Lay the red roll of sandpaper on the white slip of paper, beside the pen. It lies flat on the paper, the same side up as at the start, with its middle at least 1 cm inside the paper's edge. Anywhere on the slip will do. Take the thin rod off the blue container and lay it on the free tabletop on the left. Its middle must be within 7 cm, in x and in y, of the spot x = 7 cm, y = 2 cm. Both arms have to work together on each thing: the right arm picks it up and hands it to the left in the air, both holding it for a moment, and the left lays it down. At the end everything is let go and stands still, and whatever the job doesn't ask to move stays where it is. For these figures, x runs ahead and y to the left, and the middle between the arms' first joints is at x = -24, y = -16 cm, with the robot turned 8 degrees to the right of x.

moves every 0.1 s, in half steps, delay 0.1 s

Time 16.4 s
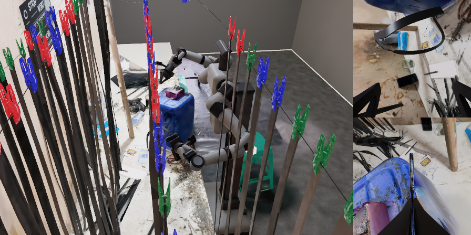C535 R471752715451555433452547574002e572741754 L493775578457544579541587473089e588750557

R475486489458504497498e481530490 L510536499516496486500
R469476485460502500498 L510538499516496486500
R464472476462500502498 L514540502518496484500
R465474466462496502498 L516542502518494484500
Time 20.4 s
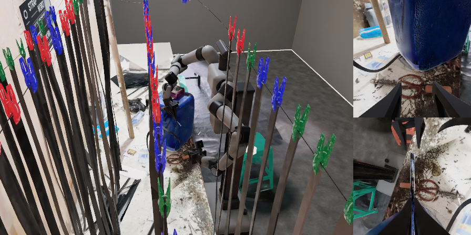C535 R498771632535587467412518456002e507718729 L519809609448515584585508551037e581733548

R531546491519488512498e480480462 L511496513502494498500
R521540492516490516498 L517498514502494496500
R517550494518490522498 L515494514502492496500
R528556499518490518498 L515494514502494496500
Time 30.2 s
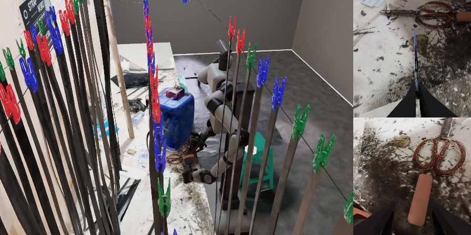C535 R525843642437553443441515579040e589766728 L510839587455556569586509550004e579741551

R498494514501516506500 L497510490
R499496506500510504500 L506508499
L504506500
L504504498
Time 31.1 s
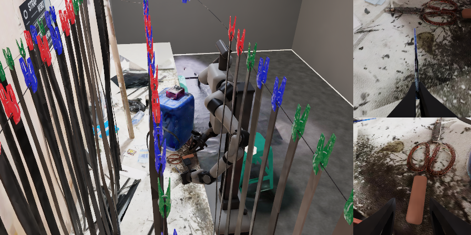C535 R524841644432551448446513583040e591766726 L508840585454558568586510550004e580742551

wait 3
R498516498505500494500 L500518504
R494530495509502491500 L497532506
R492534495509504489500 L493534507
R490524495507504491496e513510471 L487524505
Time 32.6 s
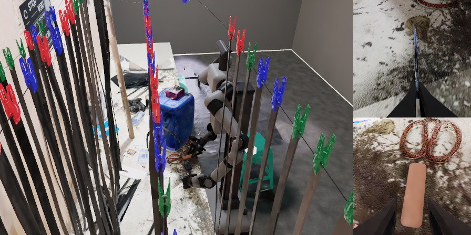C535 R522851643435562456451510586036e593770718 L510852588456559568586507550004e582753559

R500504496500500496500 L490502499
R507502495500498496463 L490502499498498500520
R504502496500498496463 L490500497498498500520
R505500494498498498478 L490500497498498500515
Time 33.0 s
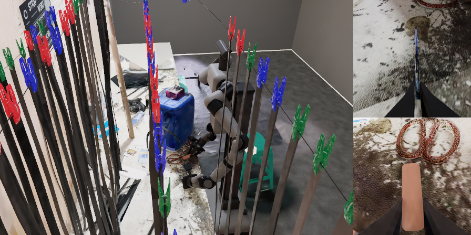C535 R522852643435563457451509587023e594770717 L508852587456559567586508549020e581754559

R505500494498498498478
R503500494498498498478
hold
hold
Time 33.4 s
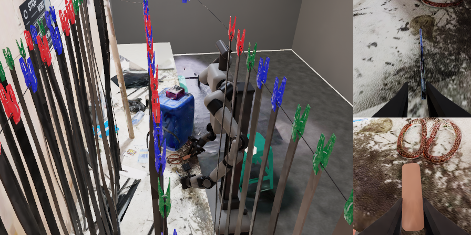C535 R522852643436563457451509587023e594770717 L508852587456559567586508550022e581754559

hold
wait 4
R502492502498500504490 L498494496
R502482502495500508490 L501490490
R504472502493502511490 L503484488
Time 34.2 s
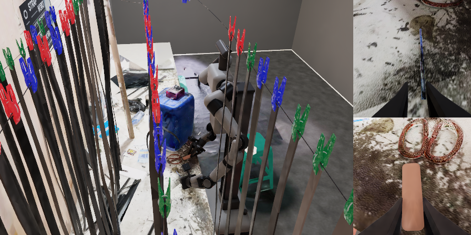C535 R522852643436563456450510586023e595770717 L509852587456559567587508549022e581754559

R504470502493502511490 L502482486
R500470504495502511490 L499482490
R497476506495502511490 L499486492
R495480506497502510490 L499488494
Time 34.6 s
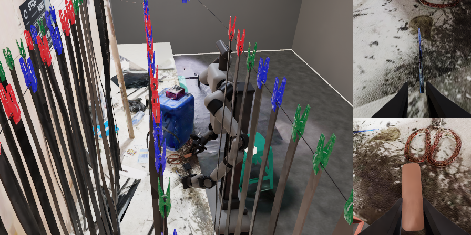C535 R524847642433557452449512585023e596768719 L510850585456560567587508549022e581751557

R497482506497502508490 L498488496
R497480506497502508490 L496488498
R495478506497504510490 L498488496
R495482508497504508490 L498490498
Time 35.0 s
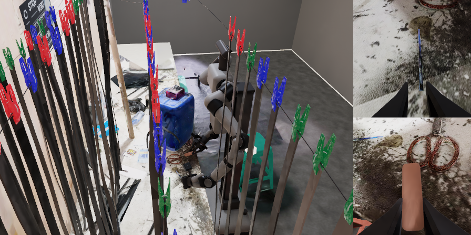C535 R524845642431553451449512585023e597767720 L510849585456560567587508549022e581750556

R495488506497502506490 L496492498
R493492507 L496494500
R493494505 L496494500
R493494505 L496494500
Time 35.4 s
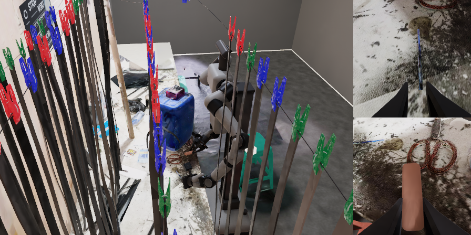C535 R525843643430552451449512585023e597767721 L511848585456560567587508549022e581749556

R493494505 L496494500
R493494505 L496496498
R496496504 L496498498
R496498502
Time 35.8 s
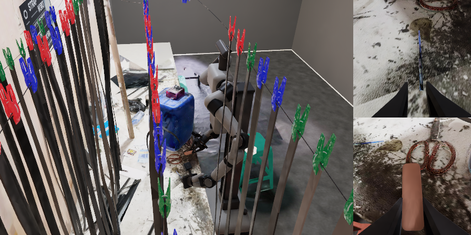C535 R524843643430551451449511585023e597767721 L510848585456559567586509549022e581749555

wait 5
R497494490498494504490 L500492502498504502500
R494488479495486506490 L498482502498508504500
R498482464493474509490 L496470504495516506500
R499478454491466513490 L496464504493520507500
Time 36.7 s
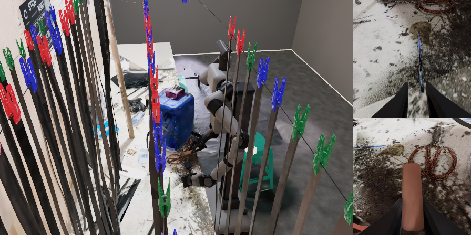C535 R522841641431546445443511581023e595767722 L510845585457559569588510546022e580746554

R506476448490462515490 L501462506491524507500
R509480451493462513490 L504464504489524507500
R518484450495462513490e454506515 L515472506485528504510
R520484448496462514490e452508513 L523476511483530504510
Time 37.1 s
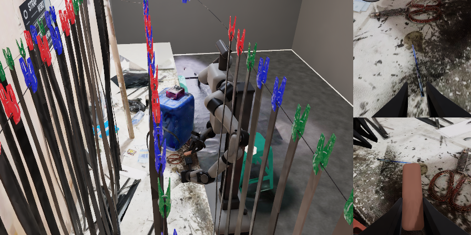C535 R522835632440536428426509566022e590768724 L511839587465561571593516532024e578740550

R515492455502464514490 L529482513481532506514
R508498461504468517490 L529484513479534506509
R504502460506470515490 L526484517479534506512
R498502460508470515490 L520480520479534508508
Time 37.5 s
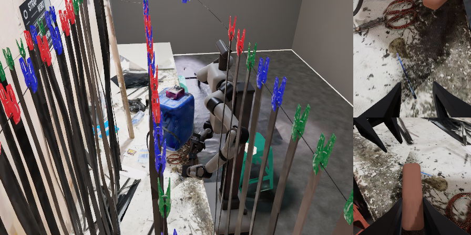C535 R524834623456531416411498545022e581770725 L517834591481569569597523504041e575731547

R488498464510476515490 L508476521483530510505
R487504472511482511490 L502476520487524509500
R495502475509484507490 L500480516489518507500
R500504480508488505490 L501486512491512505500
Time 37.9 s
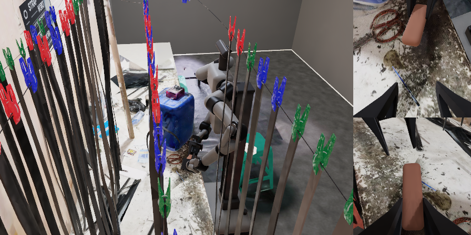C535 R521832618464532412407488534022e577772724 L518830595488574566595528487046e572725545

R500504486506492503490 L501490508493510505500
R502504486504492500490 L501492508496508504500
R502504486504492500490 L499490510498506504500
R502504486506492503490 L499492510498506504500
